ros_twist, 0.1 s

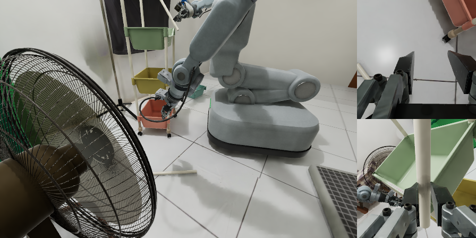R 340 -178 720, 42 85 -32, 65 -53 -54, 15. L 262 384 292, 39 -42 -82, -34 -89 29, 40. Camera 76 1033 657, 16 -85 -50, -98 -19 0

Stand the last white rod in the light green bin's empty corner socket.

right_twist: {linear: {x: 0.051, y: 0.092, z: 0.090}, angular: {x: 0.39, y: -0.45, z: 0.43}}
right_gripper: {position: 0.000}
left_twist: {linear: {x: -0.132, y: 0.085, z: -0.218}, angular: {x: 0.27, y: 0.43, z: 0.40}}
left_gripper: {position: 0.040}
